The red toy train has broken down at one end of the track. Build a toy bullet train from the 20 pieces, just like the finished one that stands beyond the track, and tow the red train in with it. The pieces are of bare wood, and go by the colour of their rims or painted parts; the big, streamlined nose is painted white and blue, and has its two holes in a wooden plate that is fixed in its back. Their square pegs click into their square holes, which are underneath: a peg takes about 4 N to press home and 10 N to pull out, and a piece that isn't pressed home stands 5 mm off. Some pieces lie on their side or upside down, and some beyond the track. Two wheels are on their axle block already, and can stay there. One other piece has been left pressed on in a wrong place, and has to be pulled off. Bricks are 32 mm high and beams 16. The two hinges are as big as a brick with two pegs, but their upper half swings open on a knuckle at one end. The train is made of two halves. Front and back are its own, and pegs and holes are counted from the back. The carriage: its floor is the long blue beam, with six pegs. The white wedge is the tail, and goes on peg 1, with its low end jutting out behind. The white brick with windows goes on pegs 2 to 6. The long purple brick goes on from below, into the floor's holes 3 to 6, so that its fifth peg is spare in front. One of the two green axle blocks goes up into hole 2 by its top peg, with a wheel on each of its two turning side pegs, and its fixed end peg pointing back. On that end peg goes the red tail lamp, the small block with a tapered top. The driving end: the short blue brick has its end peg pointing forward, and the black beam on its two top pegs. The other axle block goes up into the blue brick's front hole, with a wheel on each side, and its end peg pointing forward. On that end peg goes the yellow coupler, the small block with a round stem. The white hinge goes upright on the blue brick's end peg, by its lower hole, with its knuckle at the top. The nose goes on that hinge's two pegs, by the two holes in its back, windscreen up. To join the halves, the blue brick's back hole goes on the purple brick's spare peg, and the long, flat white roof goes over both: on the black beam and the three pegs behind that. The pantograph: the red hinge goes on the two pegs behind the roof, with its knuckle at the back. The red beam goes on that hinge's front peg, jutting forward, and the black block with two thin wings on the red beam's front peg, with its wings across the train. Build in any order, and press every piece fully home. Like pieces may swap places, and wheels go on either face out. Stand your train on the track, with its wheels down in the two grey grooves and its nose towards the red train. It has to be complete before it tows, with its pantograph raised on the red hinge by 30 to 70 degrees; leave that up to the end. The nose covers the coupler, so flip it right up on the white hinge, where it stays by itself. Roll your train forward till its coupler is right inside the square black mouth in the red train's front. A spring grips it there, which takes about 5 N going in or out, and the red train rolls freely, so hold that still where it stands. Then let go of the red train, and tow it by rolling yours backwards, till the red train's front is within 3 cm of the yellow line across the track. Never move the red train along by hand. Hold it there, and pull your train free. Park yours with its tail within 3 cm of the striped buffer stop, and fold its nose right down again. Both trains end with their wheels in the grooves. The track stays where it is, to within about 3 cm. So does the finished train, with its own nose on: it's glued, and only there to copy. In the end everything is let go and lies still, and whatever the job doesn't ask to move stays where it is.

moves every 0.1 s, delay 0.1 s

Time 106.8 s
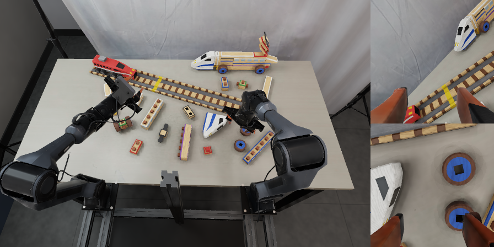C559 R546698364498599515586509450063 L448662390541529586567555450050

R453493500498490502500 L471504500493486499500
R452495498497490501500 L472504498493486499500
R452498495496490501500 L473505496492487498500
R452500494496490500500 L474505495492487498500
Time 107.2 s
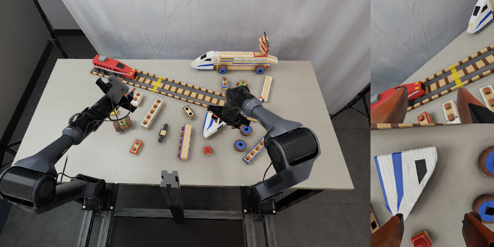C559 R534697366496599514591509459063 L440664391529536589575550455050

R453502492495491500500 L474506494492488498500
R453504490495491499500 L476506492492488498500
R454506488495491499500 L477507490491488497500
R455507486495491499500 L478507489491488496500
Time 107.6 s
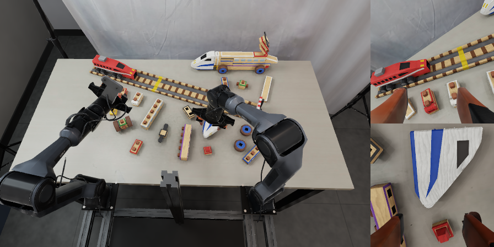C559 R517699365496600509595506470063 L431668389516546587582543462050

R456509484495491499500 L480508487491489496500
R457510483495492498500 L481508485490490496500
R457510482495492498500 L483508484490490497500
R461516483495493498500 L484510480488490496500
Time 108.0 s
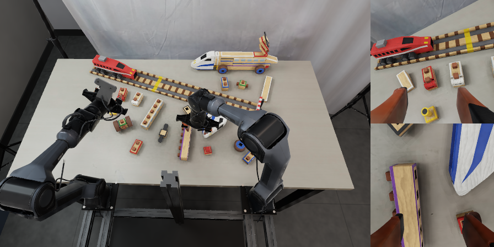C559 R504703361498600504598503480063 L425672385507556582589534469050

R464521483496493498500 L484512477487489494500
R475517487497496499500 L488509481490492496500
R484508492 L492510478489492494500
R490500497 L493511473487492493500
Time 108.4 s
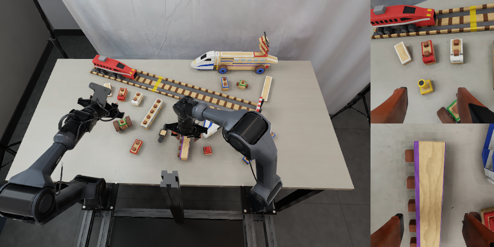C559 R495710356502600499599498486063 L420677379501568574594525476050

R491496499 L495512469485491492500
R492496499 L498510470485493492500
R494497499 L500508474488495494500
R496498499 L502505479491497495500
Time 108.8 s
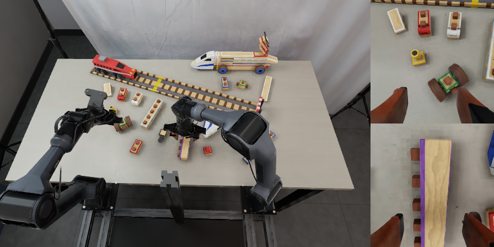C559 R494710356501600499599499486063 L419681370501579561598512483050

R498499500 L502502483493498496500
L502501486494499497500
L502500488496499497500
L502499490497500498500
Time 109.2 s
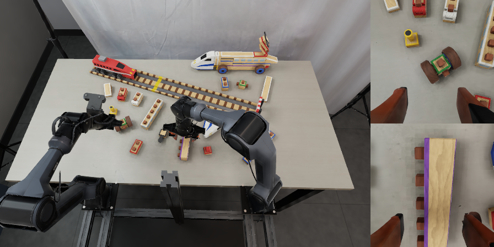C559 R493710356501600499599499487063 L420683365503585553599505486050

L501499491497500498500
L501500490497500498500
L501499491497500499500
L501498494
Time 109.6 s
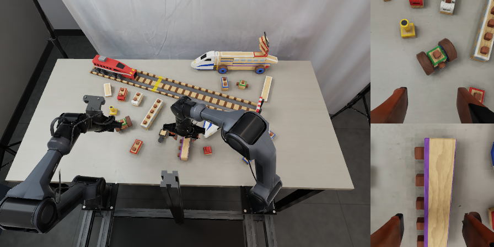C559 R493710356501600499599499487063 L420684362506587549599501487050

L500498497
L499497499
L499497499
L499496499
L499497500
